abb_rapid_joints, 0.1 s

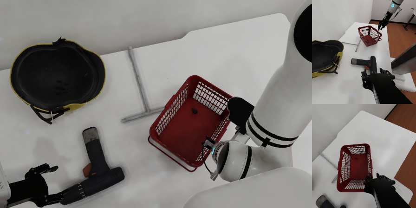R joints 115 98 -13 115 69 -48 17, 222 -119 140, 25 -15 -96, -78 -62 -11, 27. L joints -6 -61 126 76 -128 -56 104, 249 290 152, 17 -59 -79, -96 -28 0, 62. Camera 123 71 821, 36 -10 -93, -27 -96 0
T_ROB_R: MoveAbsJ [115.4,97.8,-13.0,115.4,68.8,-47.6,16.5], vmax, fine, tool0;
T_ROB_R: g_MoveTo 27.2;
T_ROB_L: MoveAbsJ [-6.1,-60.7,126.2,76.2,-128.5,-56.4,104.0], vmax, fine, tool0;
T_ROB_L: g_MoveTo 61.6;

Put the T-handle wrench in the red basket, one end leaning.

T_ROB_R: MoveAbsJ [112.4,89.5,-17.7,122.1,61.4,-46.3,17.5], vmax, fine, tool0;
T_ROB_R: g_MoveTo 35.6;
T_ROB_L: MoveAbsJ [-10.2,-62.6,133.9,88.5,-120.6,-36.3,82.2], vmax, fine, tool0;
T_ROB_L: g_MoveTo 52.9;
